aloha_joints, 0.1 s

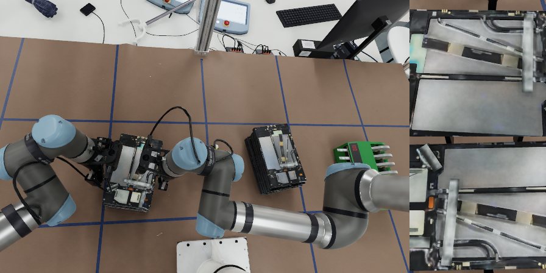R joints 18 -27 75 -80 102 1, 345 193 117, 5 24 -97, 98 -19 0, 0. L joints -42 -91 -109 -122 -127 34, 377 362 109, -5 -24 -97, -98 18 0, 88. Camera 149 195 980, 36 -18 -92, -7 -98 17
[-0.741, -1.595, -1.909, -2.122, -2.214, 0.598, 1.00, 0.314, -0.475, 1.306, -1.398, 1.774, 0.023, 0.00]

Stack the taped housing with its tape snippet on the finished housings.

[-0.724, -1.590, -1.857, -2.193, -2.206, 0.589, 1.00, 0.301, -0.452, 1.230, -1.330, 1.760, 0.033, 0.00]
